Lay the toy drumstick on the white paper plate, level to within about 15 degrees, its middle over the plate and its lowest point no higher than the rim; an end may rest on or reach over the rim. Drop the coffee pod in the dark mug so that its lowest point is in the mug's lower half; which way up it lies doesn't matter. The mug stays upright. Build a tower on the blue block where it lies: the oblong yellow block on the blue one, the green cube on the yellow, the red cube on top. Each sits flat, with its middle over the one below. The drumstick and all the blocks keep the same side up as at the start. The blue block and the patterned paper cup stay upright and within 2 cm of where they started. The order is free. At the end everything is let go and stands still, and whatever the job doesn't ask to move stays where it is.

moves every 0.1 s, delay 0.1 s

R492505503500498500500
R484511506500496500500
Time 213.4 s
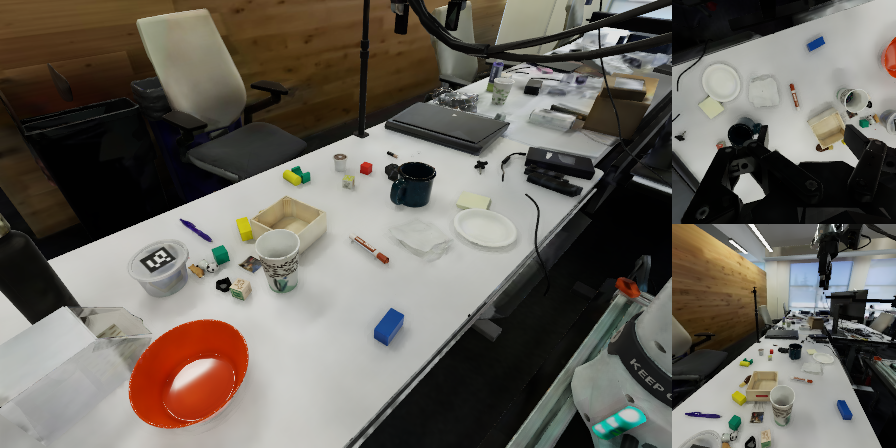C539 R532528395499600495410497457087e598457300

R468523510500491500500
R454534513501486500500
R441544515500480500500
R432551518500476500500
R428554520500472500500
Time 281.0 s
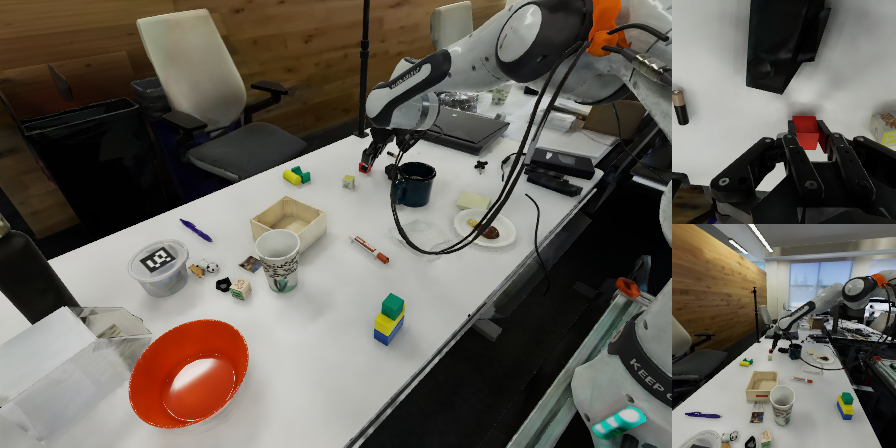C539 R522637496471594519446501416030e583527383

R503446441498486500490
R506453418498481499490
R510460401498478498490
R513469390498475497490
R516475384498473497490
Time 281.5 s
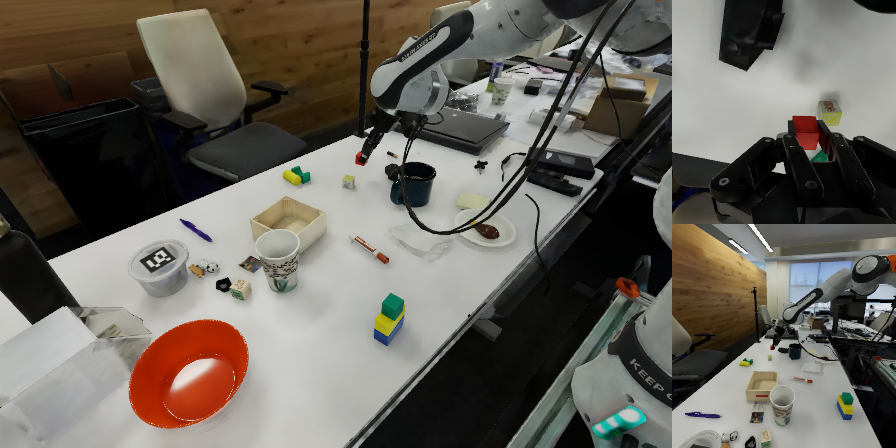C539 R518623477465593512466500406030e590508378

R518478383499471496490
R519480384500470496490
R519481387501470496490
R519481389501469496490
R519482391502469496490
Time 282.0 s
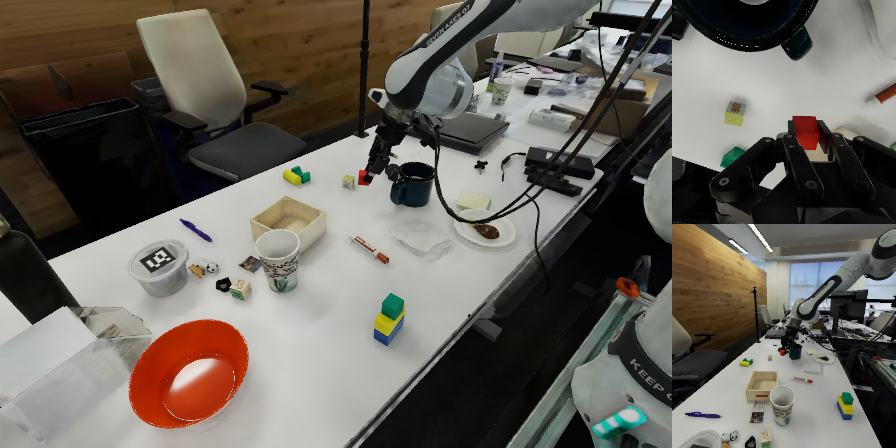C539 R518618439463593497504499400030e600489368

R520482394502469496490
R520483396502470496490
R521485397502470496490
R522486398502471496490
R523488399502471495490
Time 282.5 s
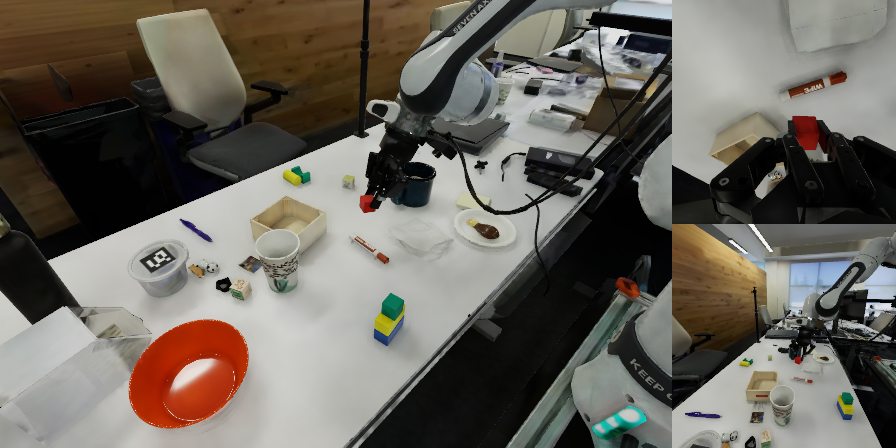C539 R517612403465592484543501410030e607477355

R524490401502473495490
R525493402502474494490
R526498406502476493490
R526502409502478493490
R524508420502482493490
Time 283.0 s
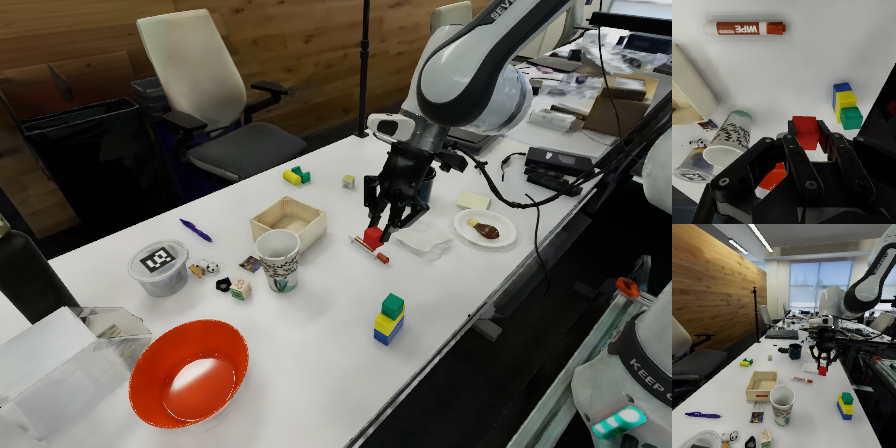C539 R518606367471592475570503429030e610468342

R521512431501486494490
R516521454502491495490
R511527473502495496490
R511526487502498497490
R512524495502499497490
